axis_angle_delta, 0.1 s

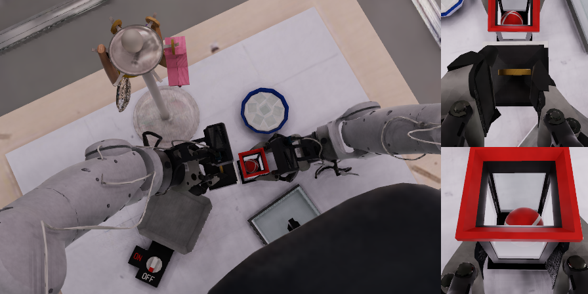R 338 -119 33, 19 91 -37, 98 -21 0, 47. L 355 -40 135, -14 -68 -72, -98 20 0, 23. Camera 195 35 1134, 19 -10 -98, -45 -89 0

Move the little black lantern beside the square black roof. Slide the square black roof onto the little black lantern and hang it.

right position: -0.2 0.0 -0.3; rotation: -0.84 0.55 0.04 0.5; gripper: 3.2
left position: 0.0 0.0 0.0; rotation: -0.73 -0.14 0.67 0.1; gripper: 0.9
